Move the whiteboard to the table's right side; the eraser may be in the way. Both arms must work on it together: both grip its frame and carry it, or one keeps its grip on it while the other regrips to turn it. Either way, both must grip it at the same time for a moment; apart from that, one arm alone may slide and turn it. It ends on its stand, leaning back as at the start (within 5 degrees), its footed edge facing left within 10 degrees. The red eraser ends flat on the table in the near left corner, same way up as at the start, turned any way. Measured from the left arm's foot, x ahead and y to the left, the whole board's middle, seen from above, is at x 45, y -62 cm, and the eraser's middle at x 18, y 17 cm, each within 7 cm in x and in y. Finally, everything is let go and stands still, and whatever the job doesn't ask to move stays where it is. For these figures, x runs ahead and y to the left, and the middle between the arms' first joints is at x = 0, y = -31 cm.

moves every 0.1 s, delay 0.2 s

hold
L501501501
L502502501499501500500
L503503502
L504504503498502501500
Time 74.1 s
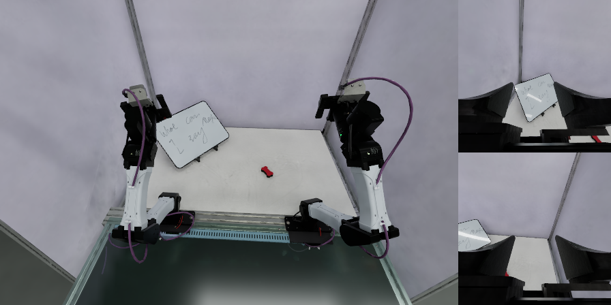C541 R593591424504473596599488493088 L428597432480472594598485516088

L505505504498503501500
L514514510493508503500
L524523517489513505500
L525524518489513506500
L529529522487514507500
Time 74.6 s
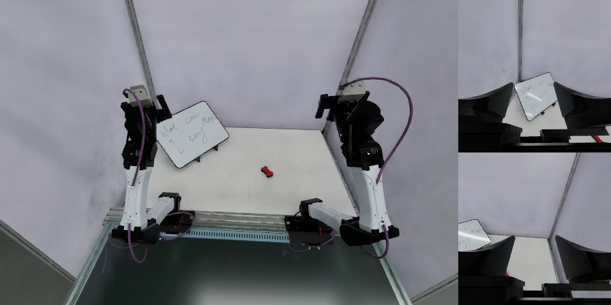C541 R593591424504473596599488493088 L429598432483474595598486514088

L528532522486512508500
L522529519487509508500
L523530519487508508500
L525531519487508508500
L527530517488509508500
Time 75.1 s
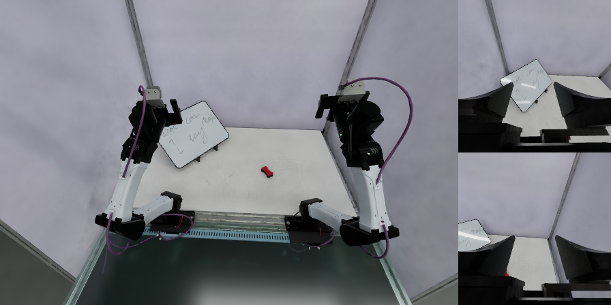C541 R593591424504473596599488493088 L441607439504488599600493495088

L530531516488510508500
L529532516488509509500
L530531515489509508500
L533531514489509509500
L534531513489509509500
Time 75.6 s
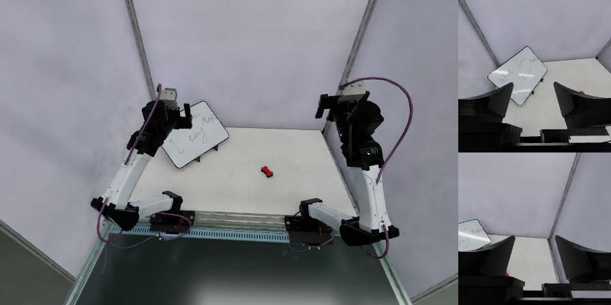C541 R593591424504473596599488493088 L453618445518504598598500482088

L535531512489509509500
L522522508492506506500
L522522507493505506500
L525522506493506506500
L533526506491509506500
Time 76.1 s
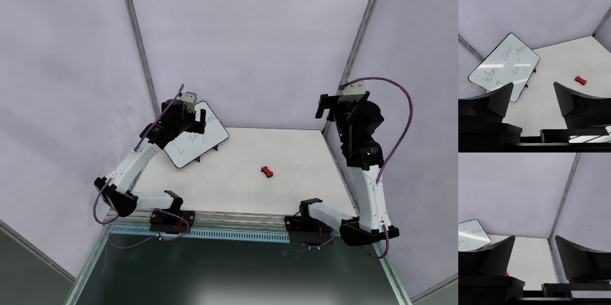C541 R593591424504473596599488493088 L466630450529521593595506469088

L525520506493506505500
L526522506492506506500
L529520503493507505500
L535520502492509504500
L526512501495507502500
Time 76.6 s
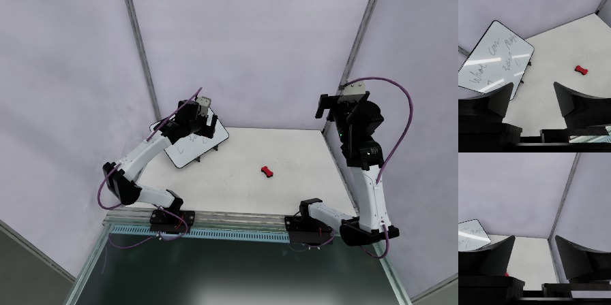C541 R593591424504473596599488493088 L477641454533536587591511461088

L527512502495506502500
L529510501495507501500
L537513502494508502500
L530508502495506501500
L530508502495506501500
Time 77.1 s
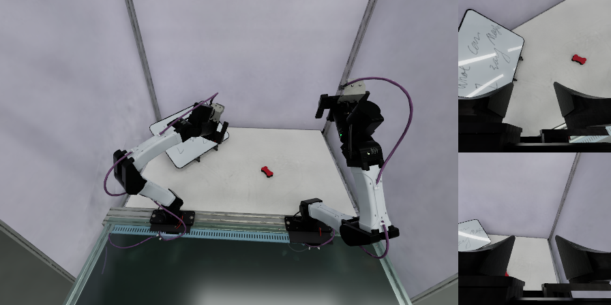C541 R593591424504473596599488493088 L487652455537548579586514451088

L531507501495507500500
L537510502494508501500
L530507502495506500500
L531510501495506500500
L532509500495507500500
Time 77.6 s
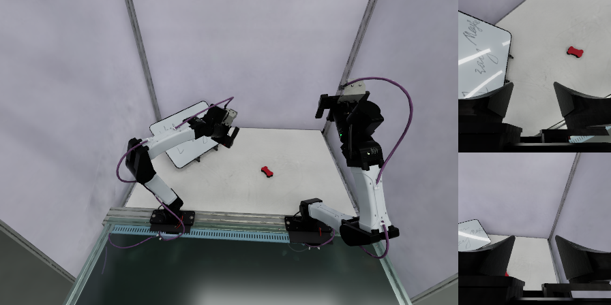C541 R593591424504473596599488493088 L499661456539559570581515443088

L538511501494508500500
L532508501495506500500
L531511501495506501500
L532511500495507500500
L538513501494508500500
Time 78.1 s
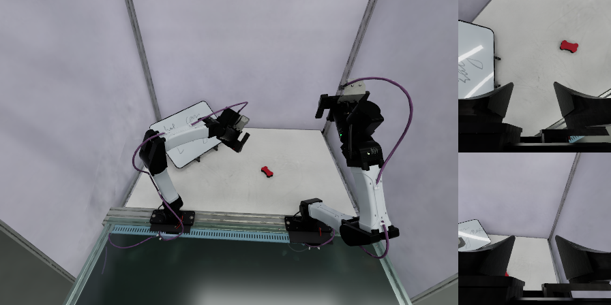C541 R593591424504473596599488493088 L509671457540568561575514435088

L531510500495506500500
L531512500495507500500
L532512500495507500500
L538514501494508501500
L531511500496507501500
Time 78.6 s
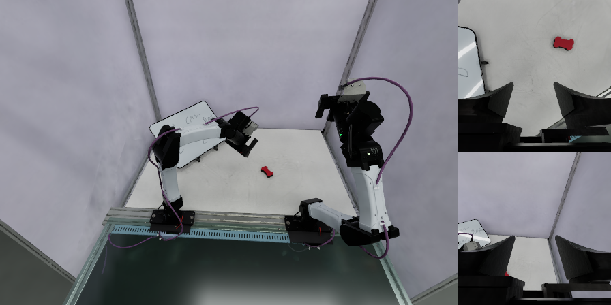C541 R593591424504473596599488493088 L519680457540575552570511429088

L530515498495507501500
L529516497495508501500
L536517500494509501500
L530513500496508501500
L528517497495508502500
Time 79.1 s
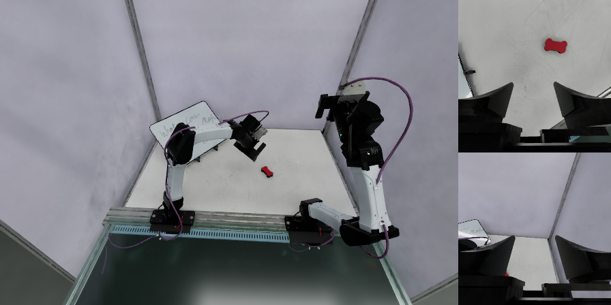C541 R593591424504473596599488493088 L530689458541580544565508424088

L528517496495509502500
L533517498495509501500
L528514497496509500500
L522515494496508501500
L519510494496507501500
